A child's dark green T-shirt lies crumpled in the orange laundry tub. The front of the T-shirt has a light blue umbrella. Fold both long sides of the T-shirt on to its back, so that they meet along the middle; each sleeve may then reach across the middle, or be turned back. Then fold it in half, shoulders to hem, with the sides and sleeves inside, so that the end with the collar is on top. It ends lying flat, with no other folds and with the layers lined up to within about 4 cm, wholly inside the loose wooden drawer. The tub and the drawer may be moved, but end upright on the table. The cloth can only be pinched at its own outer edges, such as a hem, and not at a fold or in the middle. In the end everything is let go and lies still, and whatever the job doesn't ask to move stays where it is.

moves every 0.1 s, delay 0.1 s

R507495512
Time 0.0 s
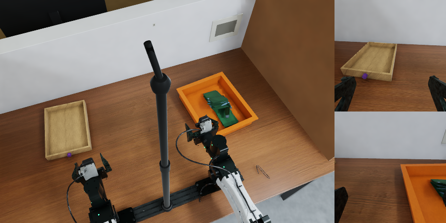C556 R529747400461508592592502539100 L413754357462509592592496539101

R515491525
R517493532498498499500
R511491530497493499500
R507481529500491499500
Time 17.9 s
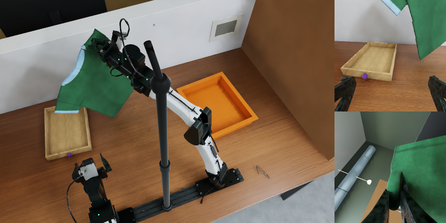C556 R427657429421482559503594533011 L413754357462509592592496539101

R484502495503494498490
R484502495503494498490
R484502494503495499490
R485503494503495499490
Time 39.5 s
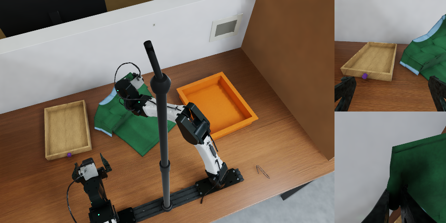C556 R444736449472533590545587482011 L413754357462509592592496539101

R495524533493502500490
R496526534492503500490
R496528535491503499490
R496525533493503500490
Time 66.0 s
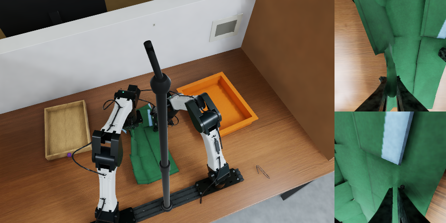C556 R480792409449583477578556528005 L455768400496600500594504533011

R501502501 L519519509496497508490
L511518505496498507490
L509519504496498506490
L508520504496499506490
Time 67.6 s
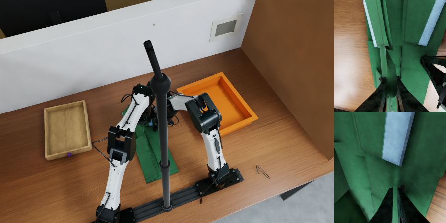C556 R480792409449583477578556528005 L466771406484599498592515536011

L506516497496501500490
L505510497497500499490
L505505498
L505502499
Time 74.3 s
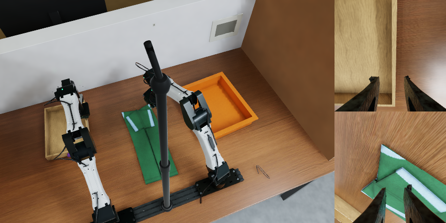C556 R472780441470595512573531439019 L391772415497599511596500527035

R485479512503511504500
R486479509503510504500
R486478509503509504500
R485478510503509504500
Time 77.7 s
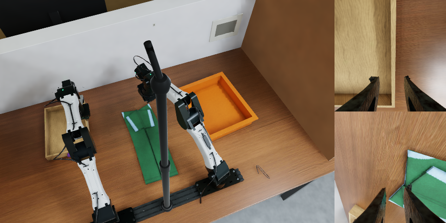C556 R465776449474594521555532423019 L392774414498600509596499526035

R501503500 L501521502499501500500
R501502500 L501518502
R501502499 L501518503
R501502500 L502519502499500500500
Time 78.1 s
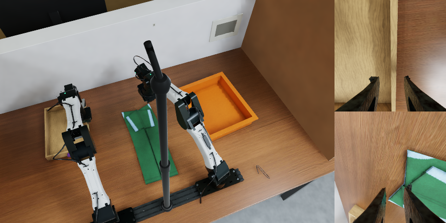C556 R465776449474594521555532423019 L392782414499600508596499526035

R500502500 L502516502
R501502500 L502516503
R501502500 L503517501
R500502500 L502514502
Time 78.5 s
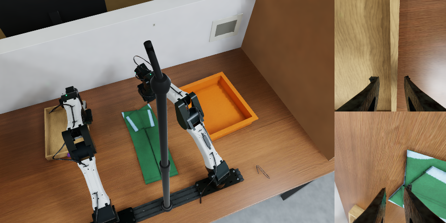C556 R465776449474594521555532423019 L392786414499600508596499526035

R500502500 L502512502
L502509503
L503509502
L503508502
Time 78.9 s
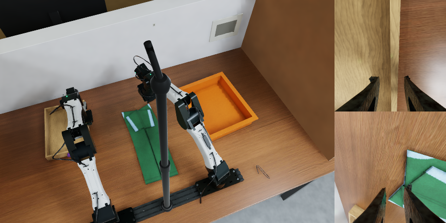C556 R465776449474594521555532423019 L392787414499600508596499526035

L502508502
L502508502
L502507501
L502507500498501499466
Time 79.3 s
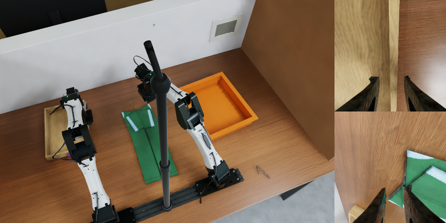C556 R465776449474594521555532423019 L392787414498600509596499526035

L501507499498501499466
L500506500499500499488
L500506500499500499494
L500506499498500499493
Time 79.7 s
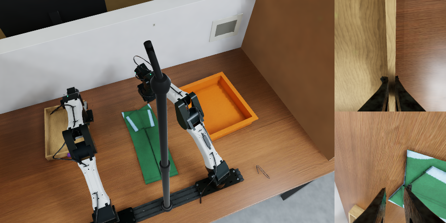C556 R465776449474594521555532423019 L392788415499600509597499526008

L500506499499500499493
L500498500
L501490498
L513488496499496500493
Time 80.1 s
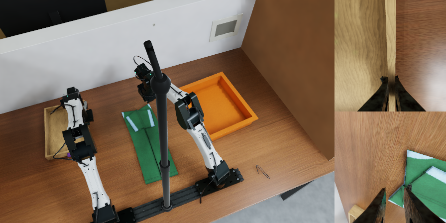C556 R465776449474594521555532423019 L392787415499600508596499526008

L525486493500492500493
L539487488500489500493
L548487486500486500493
L540487488500488500493
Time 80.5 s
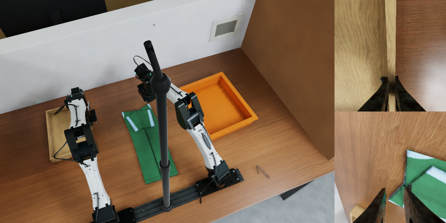C556 R465776449474594521555532423019 L398788413498600507595500532008

L539486488501487500493
L539486487501486500493
L534486488501488500493
L537487489501487500493
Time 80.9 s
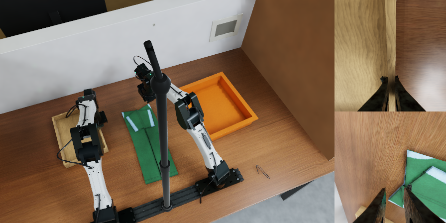C556 R465776449474594520555532423019 L413788410497600505590500544008

L540486487502486500493
L534486488502487500493
L537486487502486500493
L538486487502485500493
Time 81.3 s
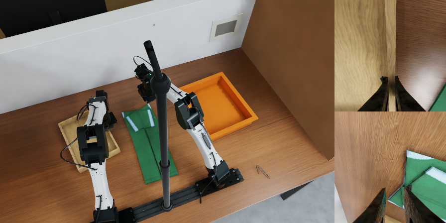C556 R465776449474594520556532423019 L422788408497600505585500552008

L532486488502487500493
L520491492502491500493
L508496494503494500493
L502498494502496500493
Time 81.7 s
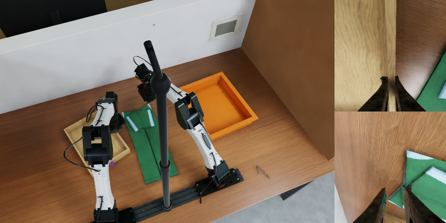C556 R465776449474595520556532423019 L431788406496600504580500560008

L502502494501496500493
L502503494501496500493
L502504494500496500493
L502504493500496500493
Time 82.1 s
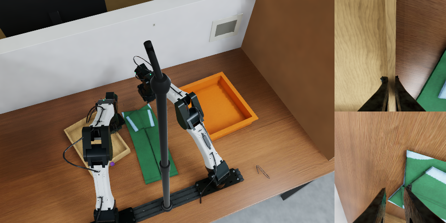C556 R465776449474595520556532423019 L431788406496600506580499560008

L502504494500496500493
L502504493499496500493
L502504493499496500493
L502504494499496500493
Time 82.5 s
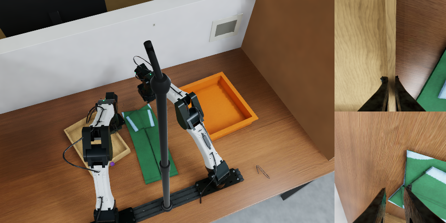C556 R465776449474594520555532423019 L431788406496600506580499560008

L502504494499496500493
L502503494499496500523
L502504494499496500523
L502503494500497500517
L500496499
L499492501
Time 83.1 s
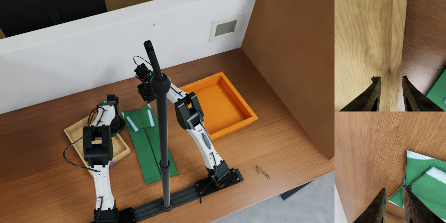C556 R465776449474594520555532423019 L432791404496600503578501563030

L499490503
L499467503
L499445503
L500437514507496500500
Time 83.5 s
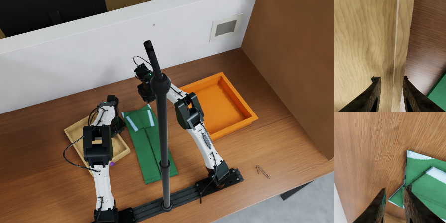C556 R465776449474594520555532423019 L432789401497600500578503563030

L501440528512491499500
L504461530512485497500
L506479528511480495500
L508491528509477493500
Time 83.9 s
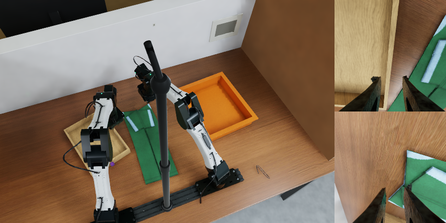C556 R465776449474594520555532423019 L432775407496600507571498570030

L509497529509475492500
L510501531509475492500
L511504529507474491500
L511504529507474491495
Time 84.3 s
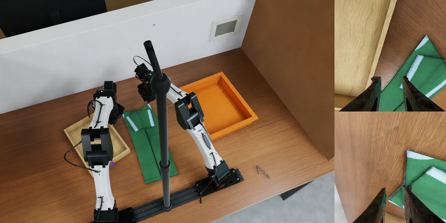C556 R465776449474594520555532423019 L434773415498599516552487584030

L510503530508474491495
L509502530508474491500
L509502529507474491500
L507502521505482493500
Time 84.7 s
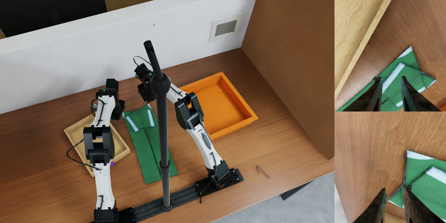C556 R465776449474594520555532423019 L436774424500597525528476593026

L507503519504483493500
L506502520505484494500
L506502521505485494500
L505503515503489495500
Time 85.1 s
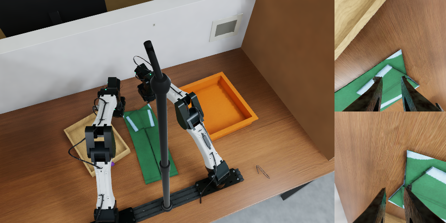C556 R465776449474594520555532423019 L438775429500596530509471595026

L505502514503491496500
L504502515503491496500
L505501516504491496500
L504502516504491497500
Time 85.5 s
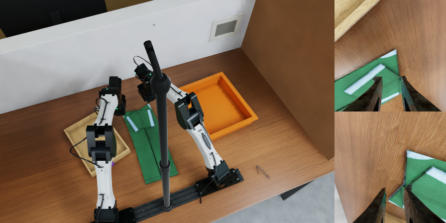C556 R465776449474594520555532423019 L439775432500595532497468595026

L504502515503491497500
L503502513503493498500
L501502510502495499500
L499502507
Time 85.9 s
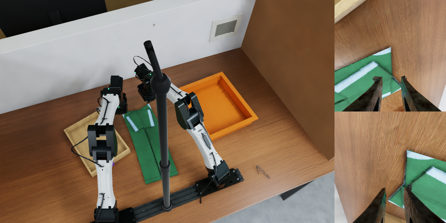C556 R465776449474594520555532423019 L440775435500594535488465593026

L499503506
L499503506
L499503506
L499502505
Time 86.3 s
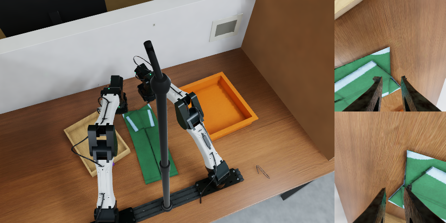C556 R465776449474594520555532423019 L440775436500594535486465593026

L499501503
L500499502
hold
hold
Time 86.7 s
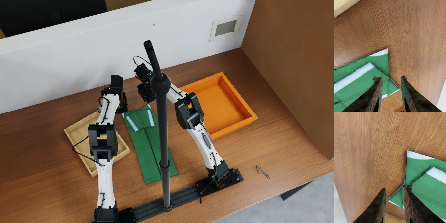C556 R465776449474594520555532423019 L440776437499593535487465593026

hold
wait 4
R500509499498499500500 L501509502498501499500
R500518498496498499500 L503518504497501498500
R499525497494498498500 L504525503496501497500
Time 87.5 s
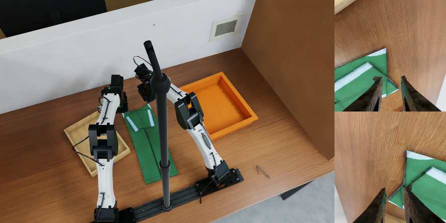C556 R465777449475595520556531423019 L440776438499593536487464592026

R499527497493497498500 L505527502495501496500
R498523497494497500500 L506521503496501496500
R497517498495496501500 L506515503497501496500
R498509499497497501500 L505509501497501496500
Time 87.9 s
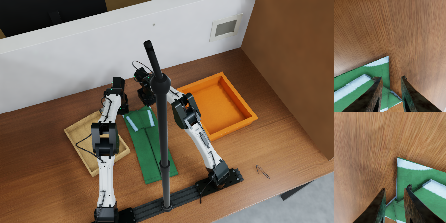C556 R466786448478597513558524422019 L440785440500595532487468594026

R498507500497497501500 L506508500497501496500
R499507500497498501500 L505508501498501496500
R499509500497498502500 L505509500498501496500
R500507499497498502500 L505507498498501496500
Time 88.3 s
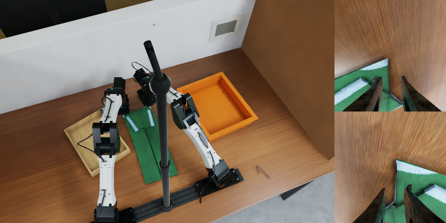C556 R465788448479597511559522422019 L441788441501595530487470594026

R500507498497498501500 L505507498498501496500
R499508499497498501500 L504507498498501496500
R500507499498498501500 L504507498498501497500
R500506499 L503506497498501497500
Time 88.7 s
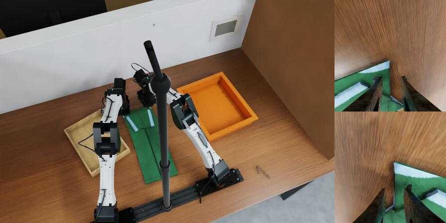C556 R464790448479597510560521422019 L442790441502596529487471595026

R501505498 L503505497498500497500
R501505499 L503505497498500497500
R502505499 L503505497498500497500
R502505499 L502505496498500497500
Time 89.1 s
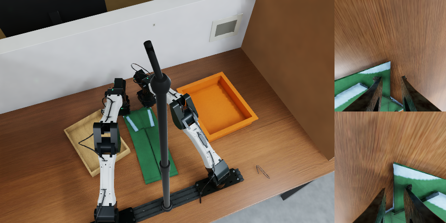C556 R464791448479597509560521423019 L442790441503596529487471595026

R501505498 L502505496498500497500
R501505498 L502505496498500498500
R501505498 L501505496
R501505498498499501481 L500505497498500499474
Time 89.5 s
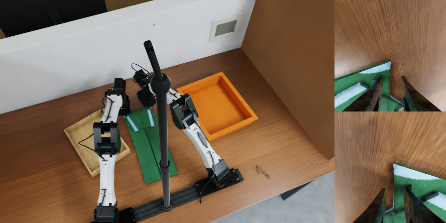C556 R464791448479597509560521423019 L442790441504595529487471595026

R501505497498500501481 L500505497498500499474
R501504497498500500490 L500503499499500499489
R501503497498500500490 L500502499499500499489
R501503498499500500490 L501502499500500499489
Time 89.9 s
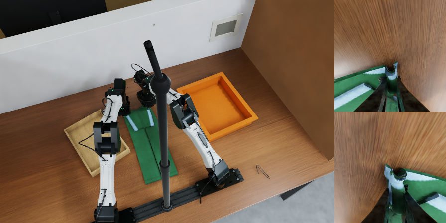C556 R464791448478597509560521423012 L442791441504596529487472595012

R501503498 L501502499
R501503497 L501503498
R502503497 L501503498
R502502498 L502502498
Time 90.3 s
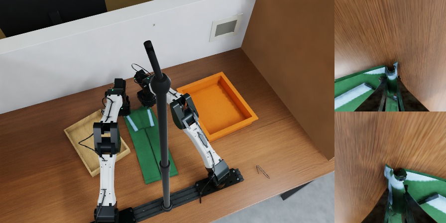C556 R464791448477597509560521423012 L442791441504596529487472595012

R502502498 L501502498
R502502498 L501502498
R502502499 L500502498
R502502499 L500502498
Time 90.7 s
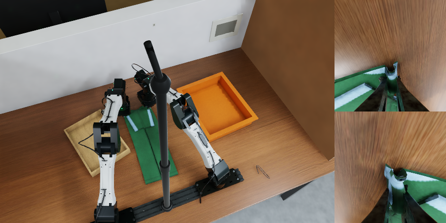C556 R464791448477597509560521423012 L442791441505596529486472595012

R502502499 L500502498
R501502499 L500502498
R501502499 L499502498
R501502499 L499502498
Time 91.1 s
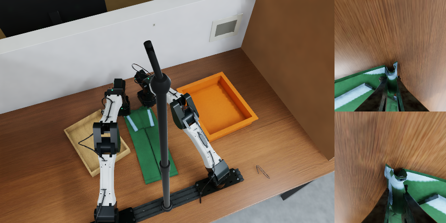C556 R464791448477597509560521423012 L443791441505596529486472595012

R501502500 L499502498
R501502500 L499502498
L499502498
L499502498
L499502498
L499502498
R501480493504502501490 L500480491503501503490
R501458486509503502490 L500459484506502506490
R501438480513504503490 L499439480509503508490
R494418485519504506490 L499418486515504510490
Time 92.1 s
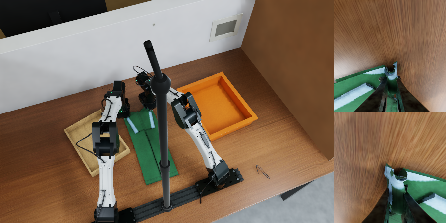C556 R468790441479597509559520422011 L443790434506596526487475596012

R490423496519503507490 L497422499517503510490
R492419498519503508490 L495417498518502511490
R494420494518503508490 L495419492518501511490
R495414486518501508490 L496414483517500511490
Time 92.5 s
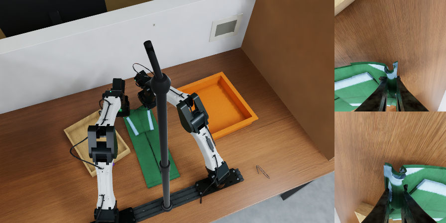C556 R467775437476595520558531424011 L444774431503594535490465593012

R492425493516500508490 L496425491516500509490
R493422492516499510490 L496422490517499509490
R495423487515498510490 L497424483516498509490
R495415480516497510490 L498417477517497509490
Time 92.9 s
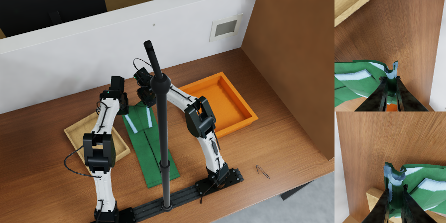C556 R467759433471591529557541429011 L445758426499589545492455589012

R494426486514498509490 L496427484515497508490
R495424485514497510490 L496425483516496507490
R496423483514497510490 L497425479516496507490
R497411479516496511490 L497415474518495508490
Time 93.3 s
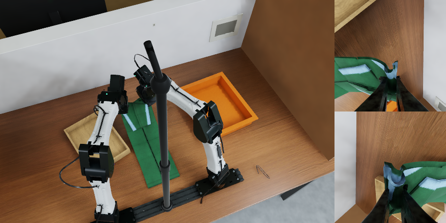C556 R467744426466587535558548434011 L446742419496585553494447585012

R496419486516497511490 L495426480516495507490
R496412487518497512490 L493423480517495507490
R498410484518497512490 L493419479518494507490
R498423488516497510490 L494427484517495506490
